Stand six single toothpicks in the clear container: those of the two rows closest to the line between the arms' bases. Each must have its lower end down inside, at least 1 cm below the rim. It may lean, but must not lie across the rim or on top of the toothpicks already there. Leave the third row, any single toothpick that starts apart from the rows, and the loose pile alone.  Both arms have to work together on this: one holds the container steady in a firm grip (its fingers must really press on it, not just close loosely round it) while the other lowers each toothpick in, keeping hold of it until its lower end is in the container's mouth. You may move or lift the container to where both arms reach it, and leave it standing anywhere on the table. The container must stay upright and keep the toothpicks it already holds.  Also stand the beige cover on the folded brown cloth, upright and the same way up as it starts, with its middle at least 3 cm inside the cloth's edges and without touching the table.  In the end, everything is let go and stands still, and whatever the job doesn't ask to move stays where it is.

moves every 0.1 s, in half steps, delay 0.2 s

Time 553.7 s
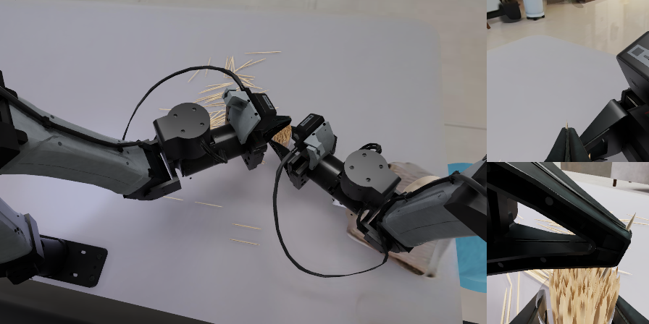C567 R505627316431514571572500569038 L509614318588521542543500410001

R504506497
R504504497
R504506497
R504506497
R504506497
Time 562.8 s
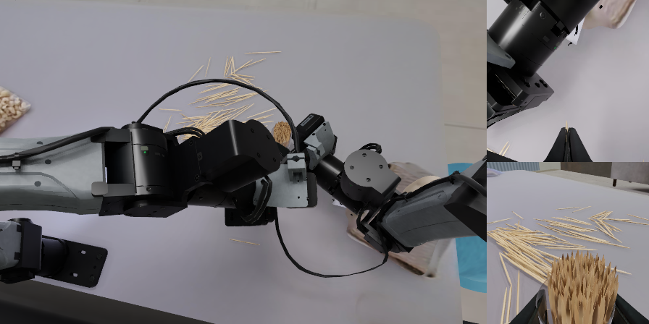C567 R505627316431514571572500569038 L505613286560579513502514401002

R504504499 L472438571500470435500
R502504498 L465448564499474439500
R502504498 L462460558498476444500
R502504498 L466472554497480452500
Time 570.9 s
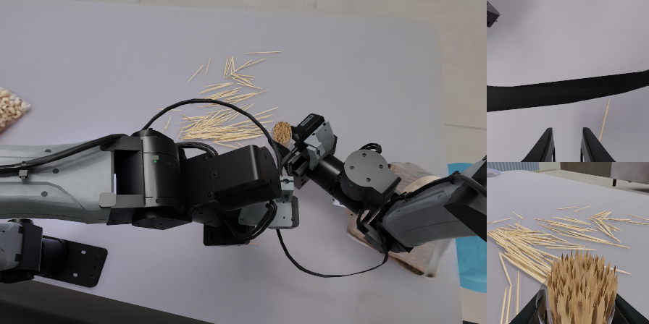C567 R505627316431514571572500569038 L490624273520598500495501400020

R502504498 L510556472504522524500
R502504498 L502550488505514518500
R502504498 L495538495504508512500
R502504498 L497532496503506510500
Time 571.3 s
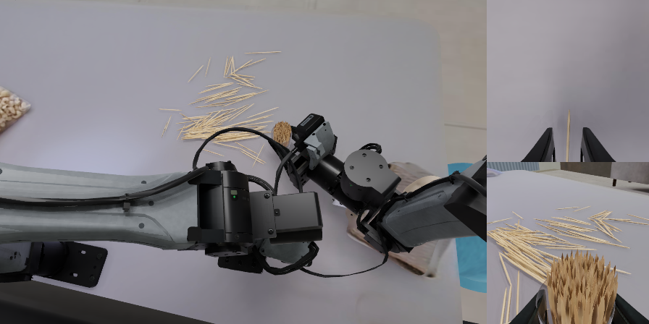C567 R505627316431514571572500569038 L491633268503600498484498401020

R502504498 L499522496503506508500
R502504498 L499518496505506505500
R502504498 L499518496505506505500
R502504498 L497518496505506505500
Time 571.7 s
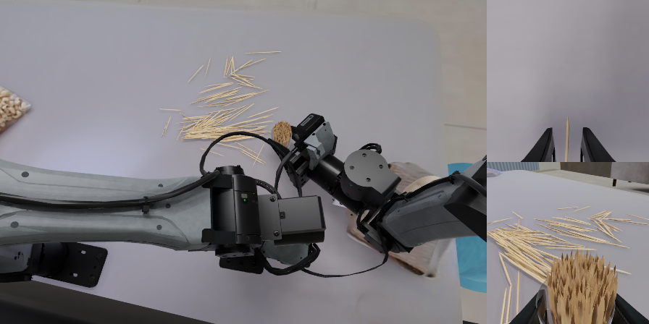C567 R505627316431514571572500569038 L491634268501600497483498401020

R502504498 L499518496503506506500
R502504498 L499518496503506506500
R502504498 L499518496503506506500
R504504497 L499518496505506505500
R502504498 L499518496505506505500
R502504498 L497518496503506504500
R502504498 L498518498503504504500
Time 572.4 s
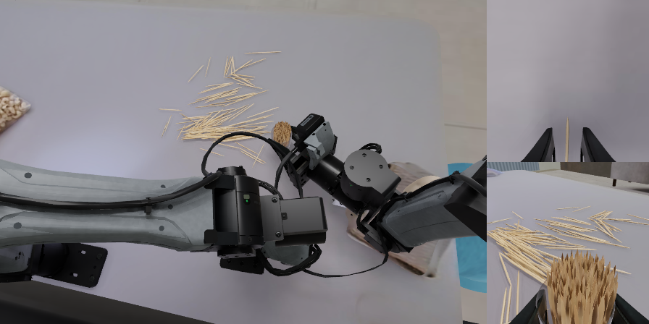C567 R505627316432514571572500569038 L491634268500600498483498401020

R502504498 L496518499503504504500
R504504497 L496518499503504504495
R502504498 L497518496503504504495
R502504498 L495518497501504504495
R502504498 L495518497501504504495
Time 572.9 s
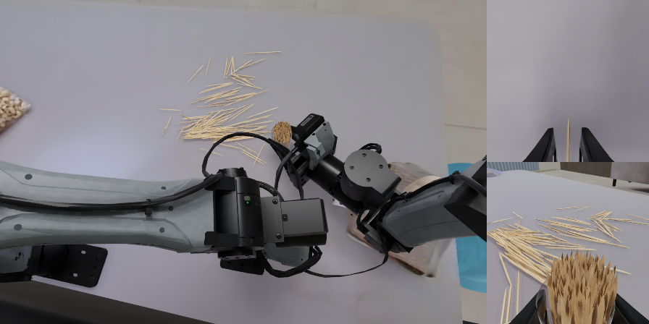C567 R505627316432514571572500569038 L491634268500600499482499402016

R504504497 L495518497503504504495
R502504498 L496518499503504504495
R502504498 L494518499503504504495
R502504498 L493518497501504506495
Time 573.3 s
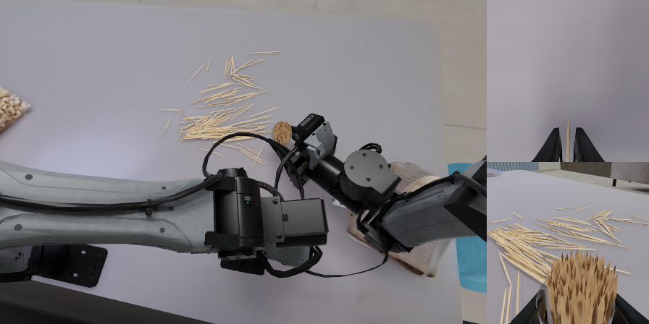C567 R505627316432514571572500569038 L491634268500600499482499402010

R502504498 L493518497501502506500
R502504498 L493518497501502506500
R502504498 L494518499503502506500
R504504497 L493518497503502506500
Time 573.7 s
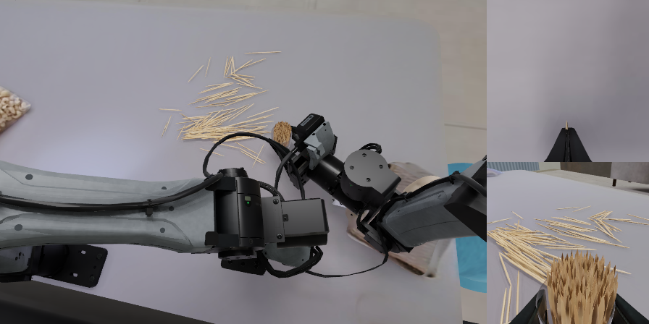C567 R505627316432514571572500569038 L492634268501600499482499402001

R502504498 L493518497503502506500
R502504498 L493518497501502506500
R504504497 L493518497
R502504498 L493518497
R502504498 L493518497503502506500
R502504498 L494518499503502506500
R502504498 L493518497
R504504497 L493518497
R504504497 L497504496500502500505
R502504498 L501490496501502496505
R502504498 L506468501502500488505
R502504498 L511448504503500479505
R502504498 L523424519502494461505
R502504498 L529408532504488447500
R502504498 L531404546505480437500
R502504498 L526412563504474435500
R502504498 L517424572502468435500
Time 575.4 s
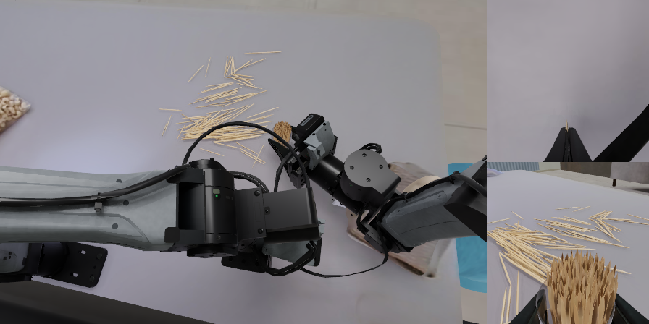C567 R505627316432514571572500569038 L499623270528596501485506401002

R502504498 L510432577502468435500
R502504498 L500436581502466435500
R502504498 L492438584502466433500
R502504498 L482438584502468435500
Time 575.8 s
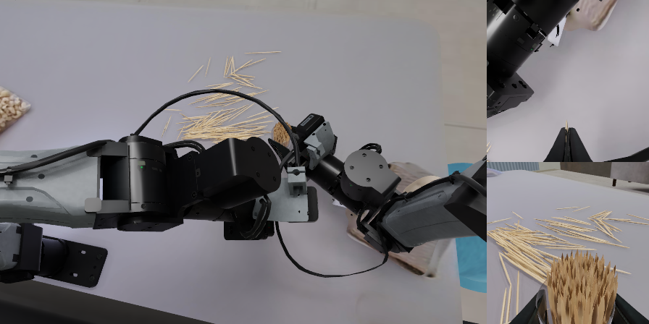C567 R505627316432514571572500569038 L505613281561579510502511401002

R502504498 L472442581501470437500
R502504498 L465450576501472441500
R502504498 L462458570502474443500
R502504498 L465472564501478451500
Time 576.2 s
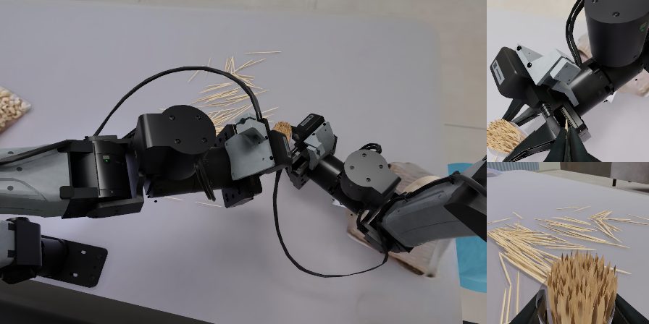C567 R505627316432514571572500569038 L506602296585547525523510403002

R502504498 L471484561500482458500
R502504498 L489508562499486468500
R502504498 L505528560496488474500
R502504498 L517536548497492482500
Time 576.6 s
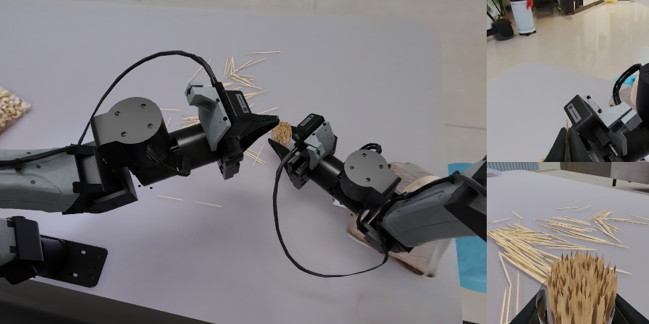C567 R505627316432514571572500569038 L503593309591512539539505408002

R502504498 L522534539500496484500
R502504498 L527518530500498486500
R502504498 L528510526500500490500
R502504500 L523504519499500494500
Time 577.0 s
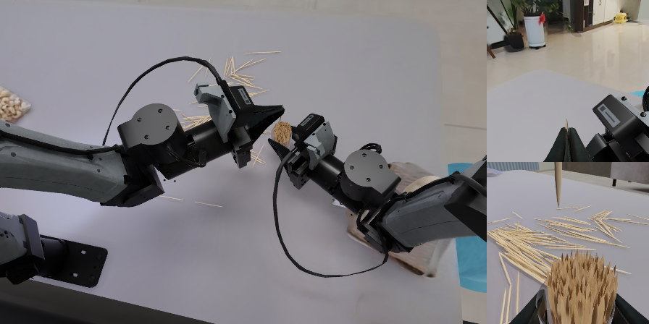C567 R505627316432514571572500569038 L506600315590505543543502410002

R502504498 L518498515
R502504498 L510490513
R502504498 L503488510501500494500
R502504498 L501484508501500494500
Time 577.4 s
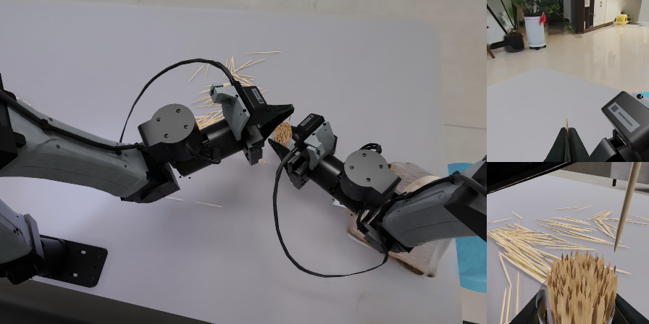C567 R505627316432514571572500569038 L510604317590505543543501410002

R502504498 L501484508
R502504498 L501486508
R502504498 L501486508
R502504498 L499486508
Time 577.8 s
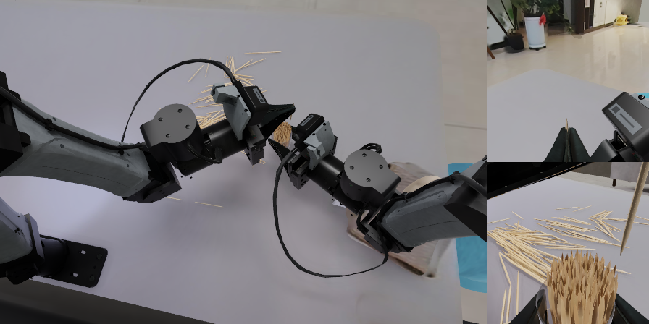C567 R505627316432514571572500569038 L510604318590504543543501410002

R502504498 L499484508
R502504498 L499484508
R502504498 L499484508
R502504498 L501486508
R502504498 L501484508
R502504498 L501486506
R502504498 L501488504
R502504498 L501488504
R502504498 L501488504
R502504498 L501488504
R502504498 L501488504
R502504498 L501488504
R502504498 L501490504
R502504498 L500492502
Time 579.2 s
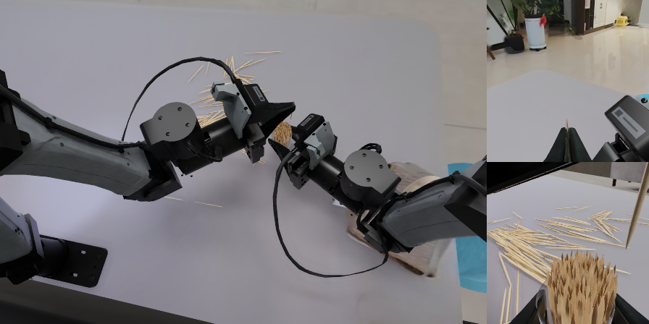C567 R505627316432514572572500569038 L510603318590503543543501410002

R502504498 L500494500
R502504498
R502504498
R502504498
R502504498 L500510500499500504500
R502504498 L500524498495500509500
R502504498 L498540498492500515500
R502504498 L497550496491500520500
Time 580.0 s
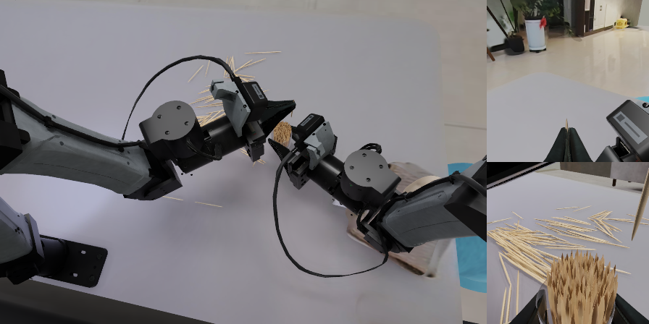C567 R505627316432514572572500569038 L510603319590503543543500410002

R502504498 L495550497491500520500
R502504498 L495546497491500518500
R502504498 L495536497492500513500
R502504498 L495528497494500511500
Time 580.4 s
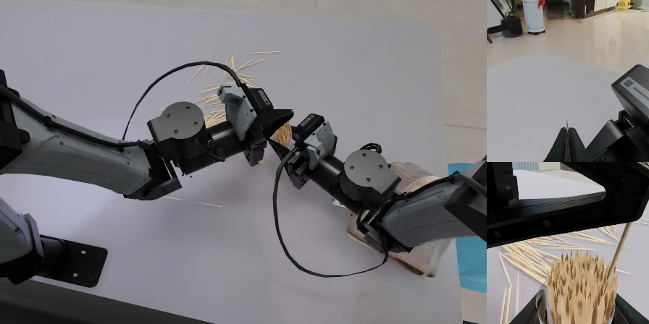C567 R505627316432514572572500569038 L510610318589514542543500410002

R502504498 L497520496497500507500
R502504498 L498514498
R502504498 L498512498
R502504498 L498512498
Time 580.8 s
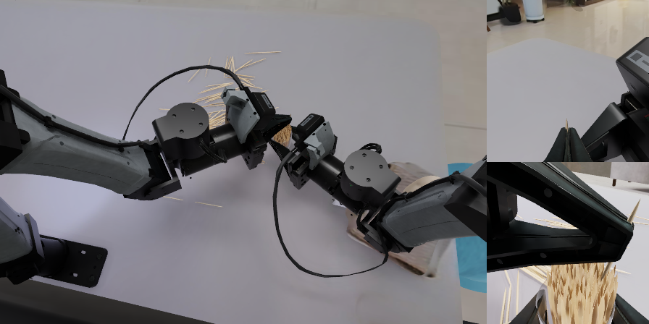C567 R505627316432514572572500569038 L509613318589520542543499410002

R502504498 L498512498
R502504498 L498512498
R502504498 L498512498
R502504498 L498512498
R502504498 L498512498
R502504498 L498510498
R502504498 L498510498
R502504498 L498506498
R502504498 L498506498
R502504498 L498506498
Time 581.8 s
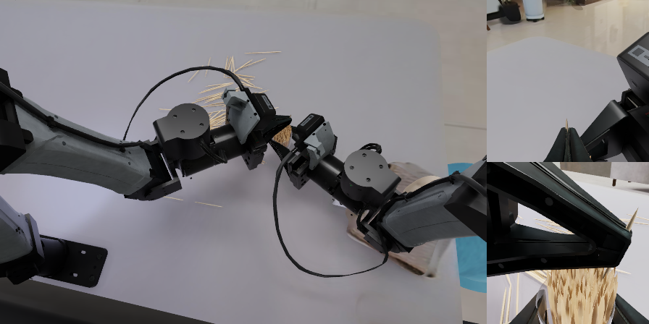C567 R505627316432514572572500569038 L509614318588520542543499410002

R502504498 L498506498
R502504498 L498506498
R502504498 L498506498
R502504498 L498506498
R502504498 L498506498
R502504498 L498506498
R502504498 L498506498
R502504498 L498506498
R502504498 L498504498
R502504498 L498504498
R502504498
R502504498
R502504498
R502504498 L498502498498500502509
R502504498 L498502498498500502509
R502504498
R502504498
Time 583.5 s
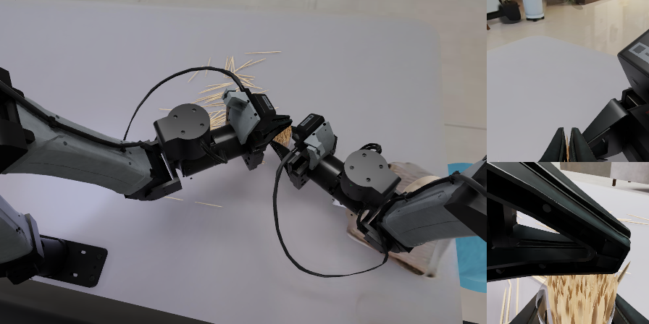C567 R505627316432514572572500569038 L509615318588521542543499410010

R502504498
R502504498
R502504498 L500482498
R502504498 L500466500
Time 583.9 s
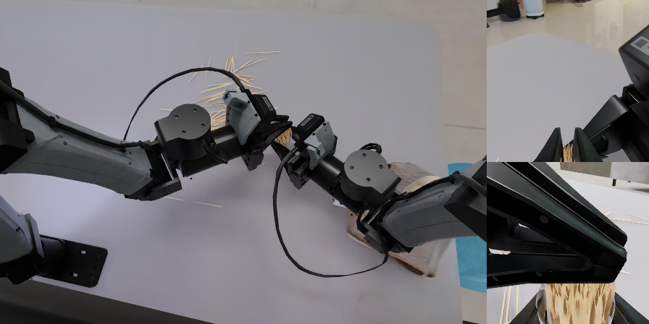C567 R505627316432514572572500569038 L509615318588522542543499410010

R502500498 L493434497
R502496498 L489408494503500493500
R505492495 L480406491498496498500
R509488493 L472428486489490508500
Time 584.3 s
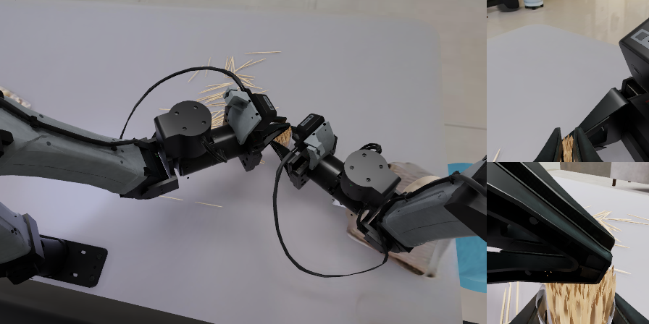C567 R505627316432515572572500569038 L508612317587527541543499410010

R512486488 L468450487477482520500
R516484485 L468452491471476523500
R519486479 L477442495472472518500
R523488476 L482440499474470516500
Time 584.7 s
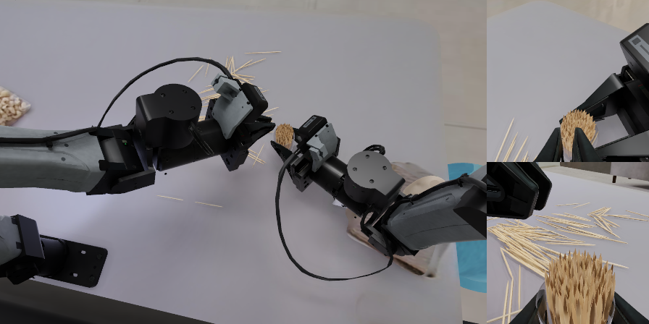C567 R507627315432516571572500569038 L500611314579546540547496412010

R524490474 L488462504472470518510
R526490474 L495480505471470521510
R523492478 L507494509471470523505
R521496481 L514514510470470527500
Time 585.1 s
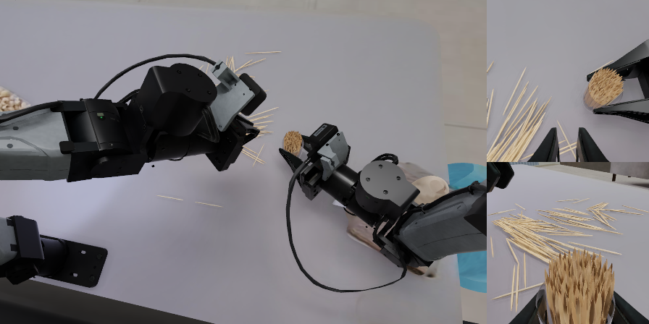C567 R511627310432517571572500569038 L493610312561570538560491421017

R516500487 L516528510468470529500
R515504492 L518528509468470529500
R510504497 L524526511468470529500
R506506499 L526526510466470529500
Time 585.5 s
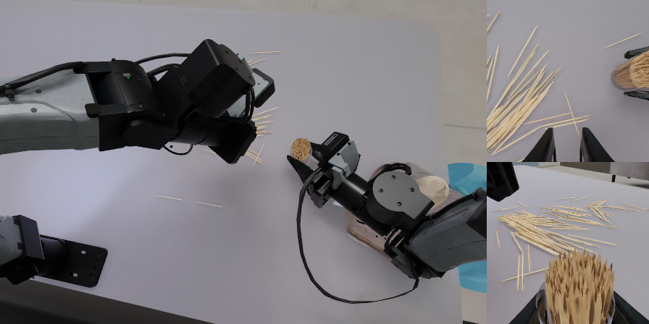C567 R514627307432516571572500569038 L491615312534590527574491434019

R502506502 L528530510466470527500
R502506502 L528534512466470527500
R502506502 L526536514469472525500
R502506502 L526538514473476520500
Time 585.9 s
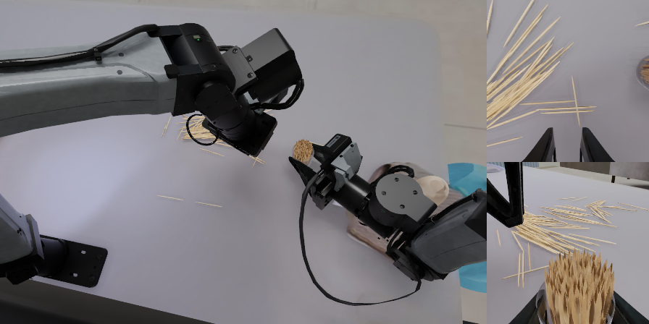C567 R515627307432516571572500569038 L493620312512598513583498444019

R502506502 L524530511483484511500
R502506502 L520522509494490501500
R502506502 L513508506499494496500
R502506502 L509502507
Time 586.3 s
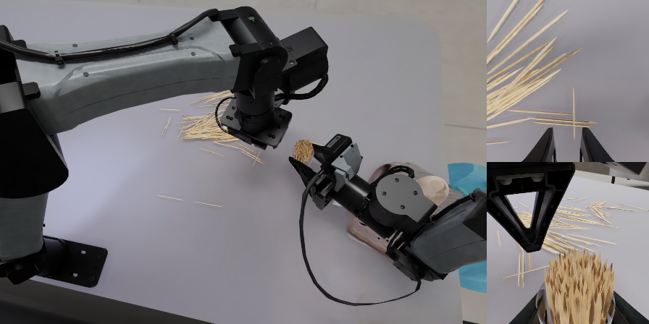C567 R515627307432515571572500569038 L495626313498600500588502453019

R502506502 L509502507
R502506502 L507502507
R502506502 L507502507
R502506502 L507502507
